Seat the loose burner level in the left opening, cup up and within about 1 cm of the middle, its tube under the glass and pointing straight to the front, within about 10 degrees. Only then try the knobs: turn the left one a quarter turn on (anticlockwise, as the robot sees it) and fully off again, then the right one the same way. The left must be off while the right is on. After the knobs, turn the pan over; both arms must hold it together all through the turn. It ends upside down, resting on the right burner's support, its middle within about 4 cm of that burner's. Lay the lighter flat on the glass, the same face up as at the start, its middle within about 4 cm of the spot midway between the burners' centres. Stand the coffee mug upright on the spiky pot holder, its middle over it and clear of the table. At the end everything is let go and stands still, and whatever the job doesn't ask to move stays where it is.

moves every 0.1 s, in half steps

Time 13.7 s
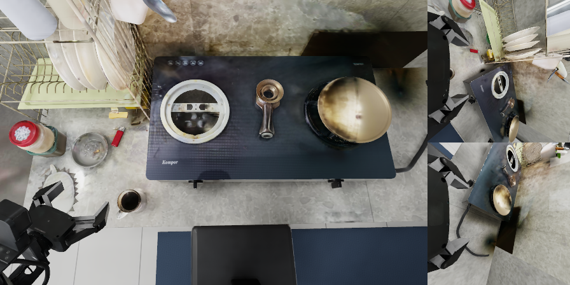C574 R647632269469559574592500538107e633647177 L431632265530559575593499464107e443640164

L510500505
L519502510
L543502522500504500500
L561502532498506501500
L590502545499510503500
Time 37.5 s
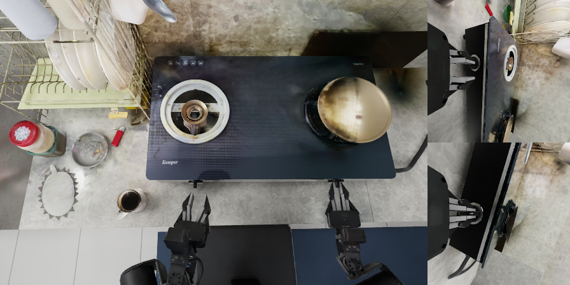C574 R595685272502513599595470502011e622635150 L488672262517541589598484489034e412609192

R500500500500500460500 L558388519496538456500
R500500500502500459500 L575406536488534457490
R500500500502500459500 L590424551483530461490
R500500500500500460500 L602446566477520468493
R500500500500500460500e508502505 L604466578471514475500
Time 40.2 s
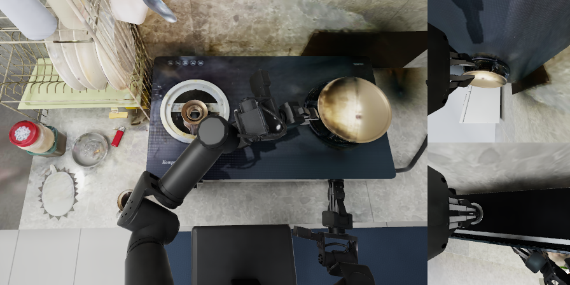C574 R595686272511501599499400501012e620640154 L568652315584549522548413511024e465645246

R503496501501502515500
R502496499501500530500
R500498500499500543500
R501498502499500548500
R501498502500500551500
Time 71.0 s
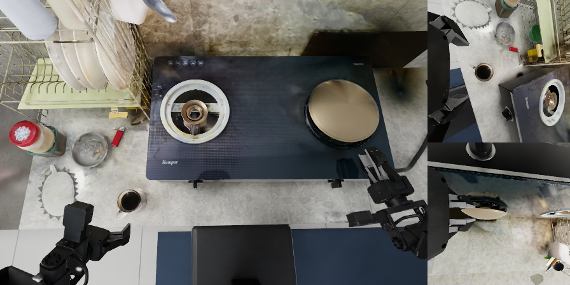C574 R602652288479522595495403522027e671590207 L429672248512587548597499478107e429549235

R512480446
R507488463
R504496481
R502502493
hold
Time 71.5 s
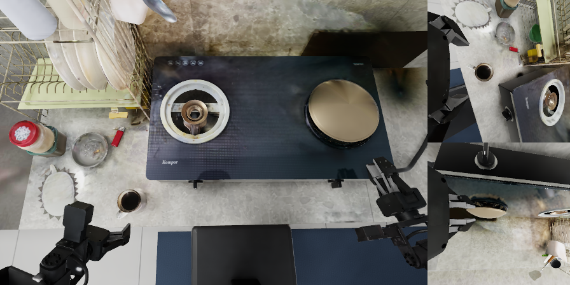C574 R604650282479524595495403523027e671583203 L429672248512587548597499478107e429550235

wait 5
L502510506
L505518513
L511538528
L516554541
L519560544
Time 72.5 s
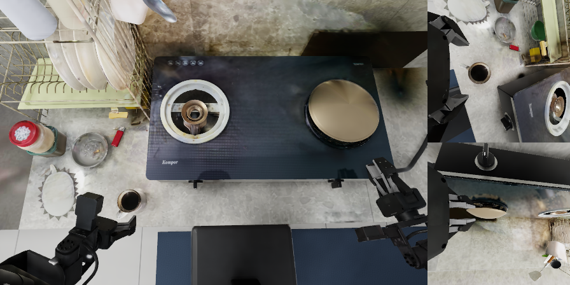C574 R604650282479524595495403524027e671583203 L430681254511587548598500478107e426555236

L517558540
L513558536
L513558536
L510544526e479534489
L509530518e484524487
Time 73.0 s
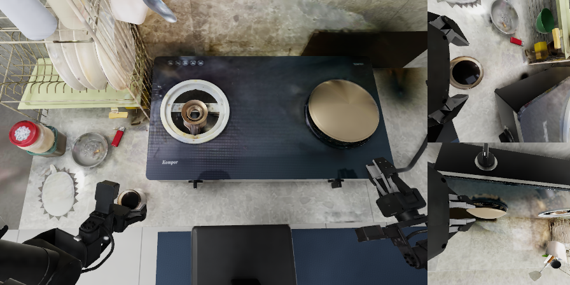C574 R604650282479524595495403524027e671583203 L432694261511587547597500478107e422565236

L504512511
L502504506
hold
hold
hold
hold
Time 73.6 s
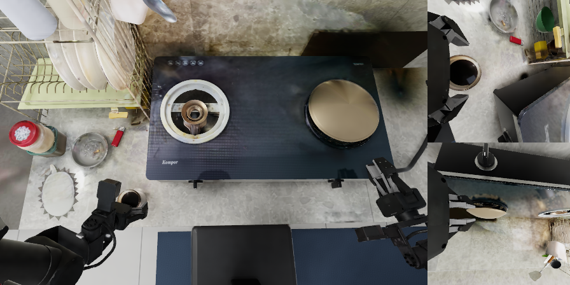C574 R604650282479524595495403524027e671583203 L433695263511587548597500477107e421567236

L502500499500500500460
L502500499500500500460
L502500499500500500460
L500500500500500500460
L500500500498500501460
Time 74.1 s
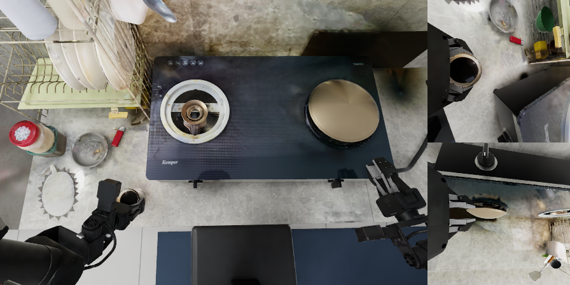C574 R604650282479524595495403524027e671583203 L433695263511587548597499478069e421566236

L500500500498500501460
L500500500500500500460
L500488500
L500478500
L482460503
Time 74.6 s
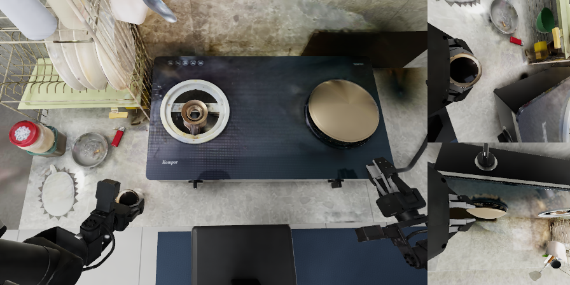C574 R604650282479524595495403524027e671583203 L433694262511588547598499478069e421565236

L465448509
L432464513
L414486515
L399496515
L401498514e479506467
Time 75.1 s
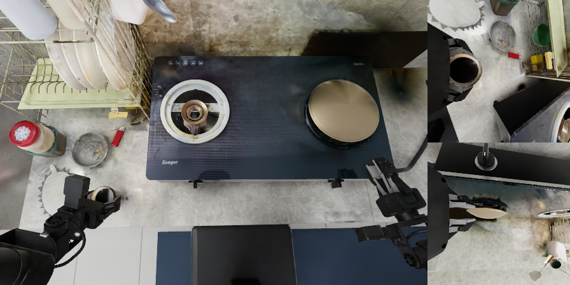C574 R604650282479524595495403524027e671583203 L414688264512588547597498477069e422560233

L401496516e478510464
L400494519
L400494519
L401498516
L401498516
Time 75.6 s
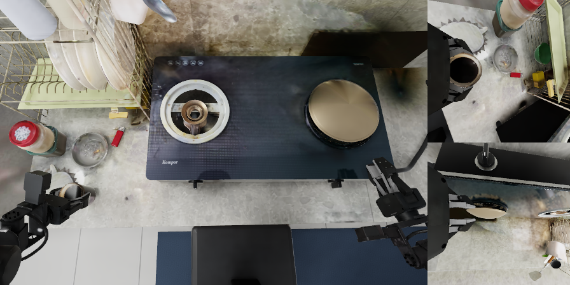C574 R604650282479524595495403524027e671583203 L390688267512587547597498478069e416566226

L404496517
L402496518
L405496519e479546467
L418500516e482546468
L434498518
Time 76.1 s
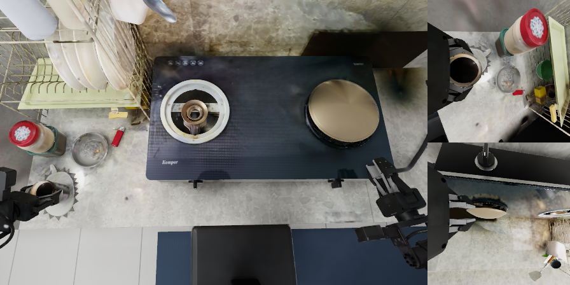C574 R604650282479524595495403524027e671583203 L370689268512588547598498478069e412576220

L463508514
L482518509
L496522506
L498518505
L498508507
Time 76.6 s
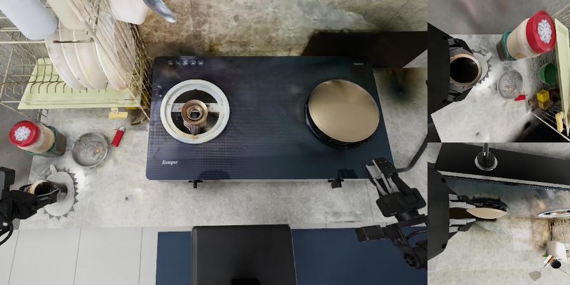C574 R604650282479524595495403524027e671583203 L365694270512587547598499478069e410584217

L498500505
hold
hold
hold
L501498502500500500524
L501498502500500500524
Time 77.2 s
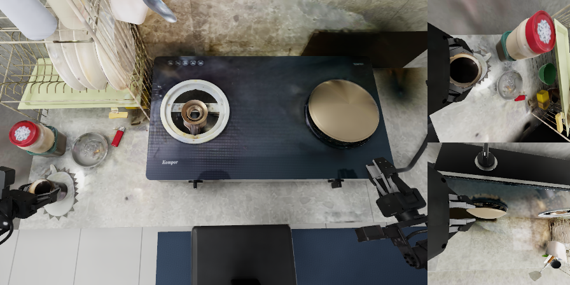C574 R604650282479524595495403524027e671583203 L365694270512587548598499478070e410584217

L500500500500500500521
L501500502500500500506
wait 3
L500498500
L499496498
L497478486
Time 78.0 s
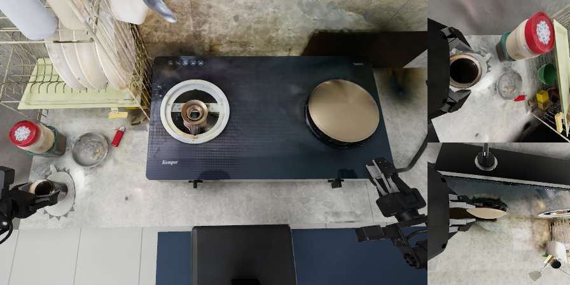C574 R604650282479524595495403524027e671583203 L365693270511587548598499478092e410584217

L495460476
L490436463
L489424455
L516434485500500500460
L543450518502502499460
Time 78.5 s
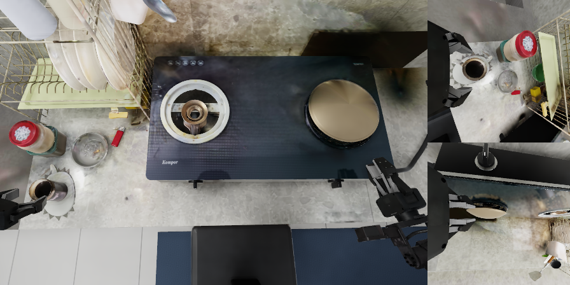C574 R604650282479524595495403524027e671583203 L366678265512587548597499477072e413570220

L571482563504504499460
L584510586504502499480
L599524597505504496491e510494522
L597526598505506496500e507502519
L595522603507504495500
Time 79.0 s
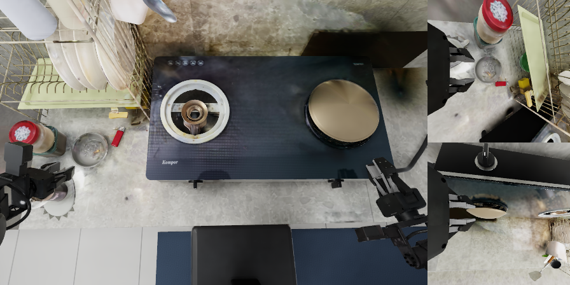C574 R604650282479524595495403524027e671583203 L386680287513585551597500475042e417565227

L596524601506504498500
L586522587504504499500
L578520577503504497500
L554516552e501518515
L537510535501502497500e498516505
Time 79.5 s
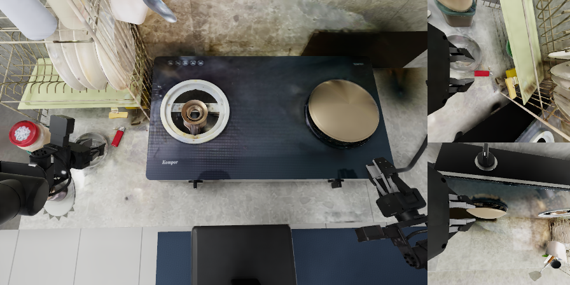C574 R604650282479524595495403524027e671583203 L404685305516583553596499473042e419568234

L520504525
L513504518
L505504507
hold
hold
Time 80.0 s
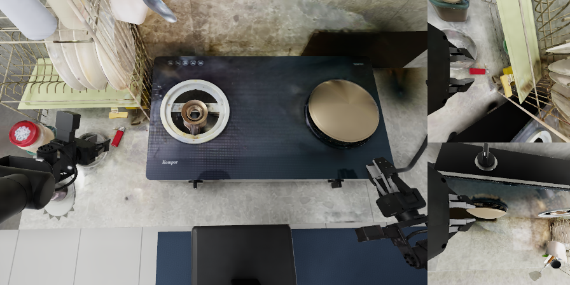C574 R604650282479524595495403524027e671583203 L407685308516583553596499473042e419570235

hold
L500508504503500501500
L502514510
L502512506
L502512506
L501514508
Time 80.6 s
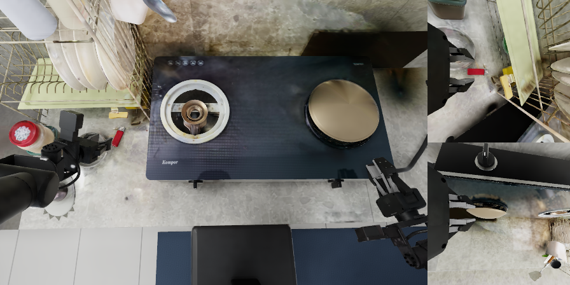C574 R604650282479524595495403524027e671583203 L407688310516583554596500472042e419572236

L504516509
L502518510501502497500
L502518510
L504518509
L505512507
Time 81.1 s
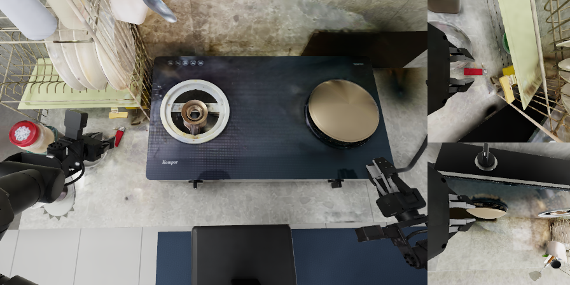C574 R604650282479524595495403524027e671583203 L408692313517582554596499472042e420577238

L503512507
L502514512
L505516513
L506516511
L506516511
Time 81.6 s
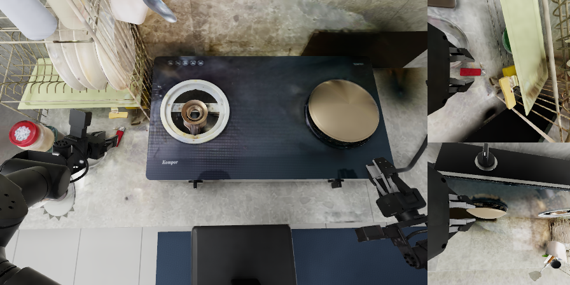C574 R604650282479524595495403524027e671583203 L408695315517582554596499472042e421580241

L504516511
L503510507
L505512507502502499500
L504514511
L506516511
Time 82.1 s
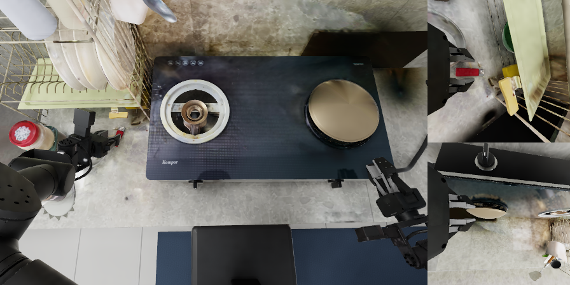C574 R604650282479524595495403524027e671583203 L409699317517582555596499472042e422584243

L506512511
L506514511
L504516511
L504516511e501520504
L504512509
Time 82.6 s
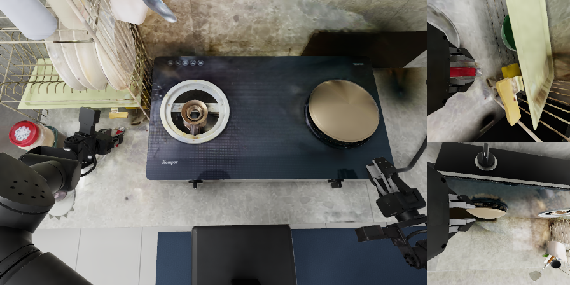C574 R604650282479524595495403524027e671583203 L410702320517582555596499471042e423588245

L503512507
L503516507
L505512507
L503504503
hold
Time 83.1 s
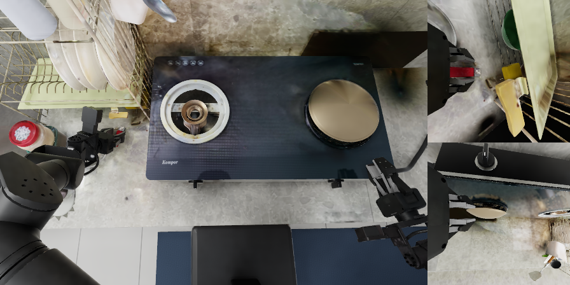C574 R604650282479524595495403524027e671583203 L411705321517582555596499471042e424591246

hold
hold
L501498502500500500460
L500500500500500500460
L500500500500500500471
L499502498500500500476
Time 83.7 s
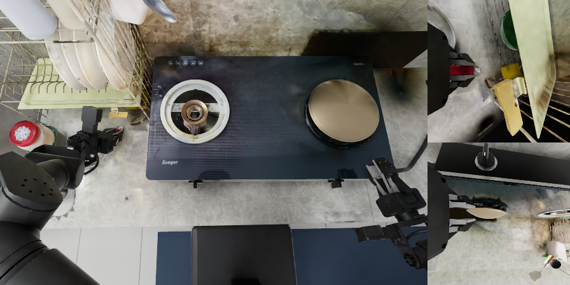C574 R604650282479524595495403524027e671583203 L411705322517582555596499471025e424590246

L499502498500500500476
L499502498500500500476
L504490494
L507480491
L513454484
L522432479
L534408470502506499490
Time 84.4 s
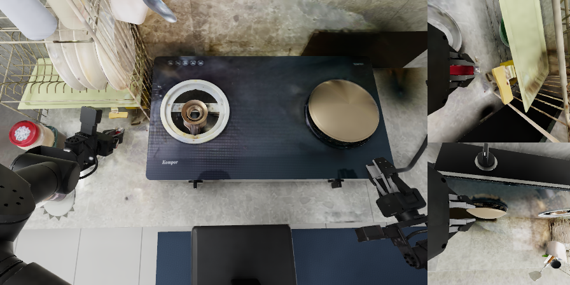C574 R604650282479524595495403524027e671583203 L414698318517582554596499471025e421582242

L542394463502512499490
L545386455502512499490e480402420
L548382452502512499490e492402416
L558380455504514499490
L559382452504516500490
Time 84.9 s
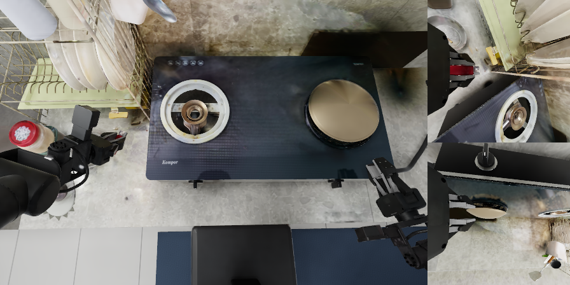C574 R604650282479524595495403524027e671583203 L428668305525582551591499458025e420556225

L581404454502516499490
L600424458502516499490
L620454467500516500490e518460468
L628476475500514500490e506484483
L641482483503516497490
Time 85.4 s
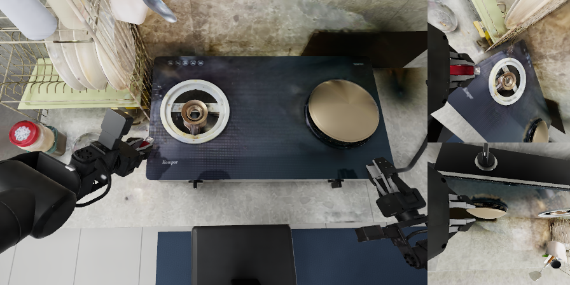C574 R604650282479524595495403524027e671583203 L455655296531582548585499447025e426542219

L641486483502516499490
L639492484500516500490
L642492485499516498490e504514539
L640496498499516498490e509522557
L644494512501516497490
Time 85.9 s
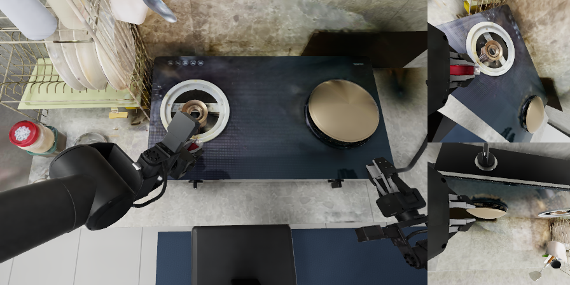C574 R604650282479524595495403524027e671583203 L486654294536582545579499438025e429543227

L637500529500514500490
L633502542500514500490
L625504564502512499490e571522597
L618506575502512499490e574528589
L609508585501510497490
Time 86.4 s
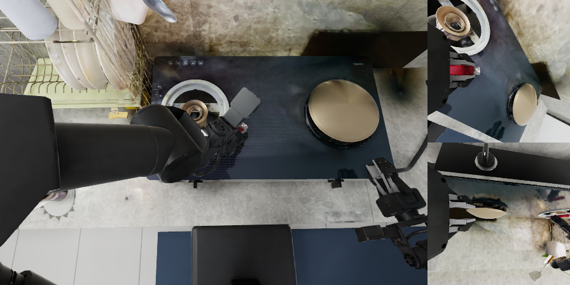C574 R604650282479524595495403524027e671583203 L520654309541582541571499430025e448547252

L606508588499510498490
L591508583500506500490
L584506575503506501490
L558512553e539540536
L541516536502504499490e517544528
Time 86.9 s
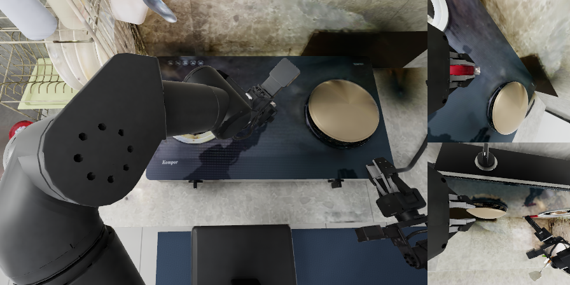C574 R604650282479524595495403524027e671583203 L539657326542582538567500426025e466554265

L520524520
L510530509
L503530503
L499528503e487534511
L499514503e485526506
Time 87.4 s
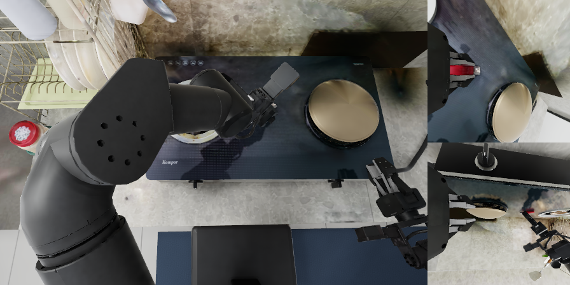C574 R604650282479524595495403524027e671583203 L541663327543582538566500425025e466561268

hold
hold
hold
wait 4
L498500501500500500526
L500500500500500500526
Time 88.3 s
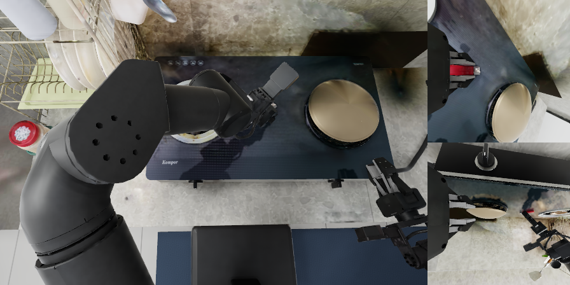C574 R604650282479524595495403524027e671583203 L541664327543582538567500426035e465562268

L500500500500500500523
L500500500500500500507
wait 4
L500498500
L497496499
L489480489
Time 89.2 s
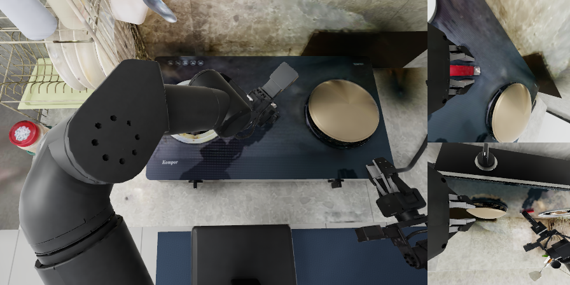C574 R604650282479524595495403524027e671583203 L541663327543582538567500426050e463561267

L480462482
L462442467e442468464
L447432456e423462450
L447434451
L451442454
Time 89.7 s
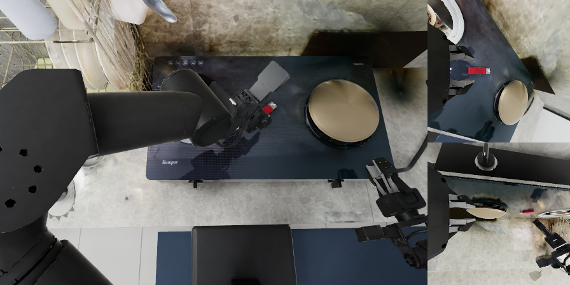C574 R604650282479524595495403524027e671583203 L530650318543582538567499426050e450554259

L461464465
L475476479
L489490489
L496496495
L499502496
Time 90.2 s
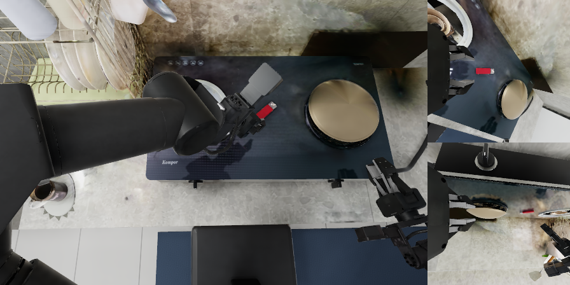C574 R604650282479524595495403524027e671583203 L526645314543581539567500426050e445551253

hold
hold
hold
hold
hold
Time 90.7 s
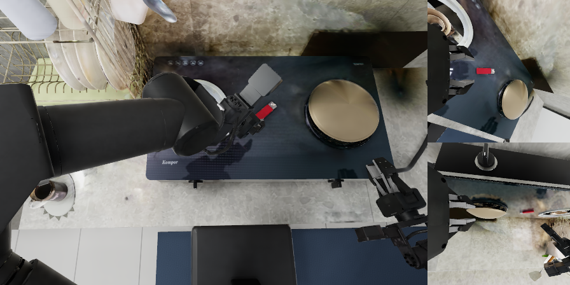C574 R604650282479524595495403524027e671583203 L526646314543582538567500426050e445551253

hold
hold
hold
hold
hold
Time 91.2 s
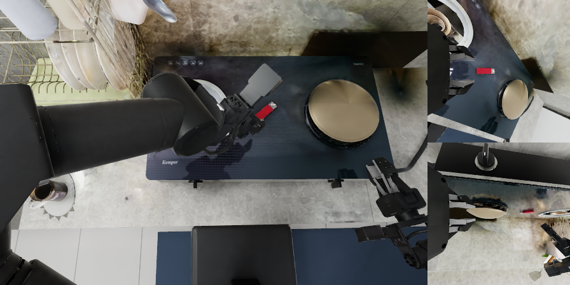C574 R604650282479524595495403524027e671583203 L526646314543582538567500426050e445551253

done
